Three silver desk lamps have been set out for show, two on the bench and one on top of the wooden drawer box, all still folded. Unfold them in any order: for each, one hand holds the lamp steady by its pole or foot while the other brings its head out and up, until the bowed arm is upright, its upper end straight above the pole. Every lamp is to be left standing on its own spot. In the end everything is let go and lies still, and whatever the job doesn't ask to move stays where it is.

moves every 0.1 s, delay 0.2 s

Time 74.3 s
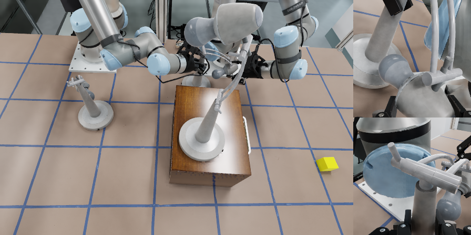C560 R543664418565550557566500425031 L577673420442561554527451583068

L510482500502498492490
L510481500502497491490
L510479500502497490490
L510478501502497490490
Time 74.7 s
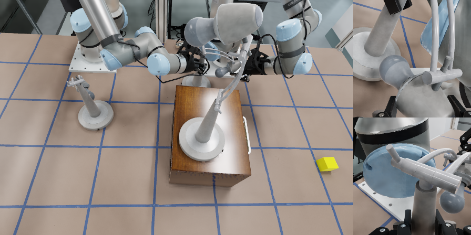C560 R543664418565550557566500425031 L580669420446564554521448583068

L508482500502497492490
L507481500502497491490
L507480500502497491490
L507478500502497490490
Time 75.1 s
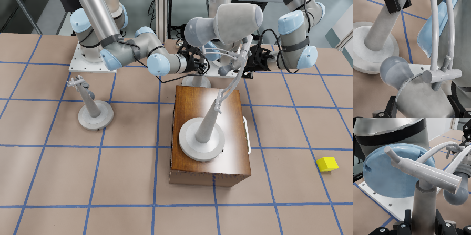C560 R543664418565550557566500425031 L582664420450567554515445582068

L507477500502497490490
L506481500502497492490
L505480500502497492490
L504479500502497491490
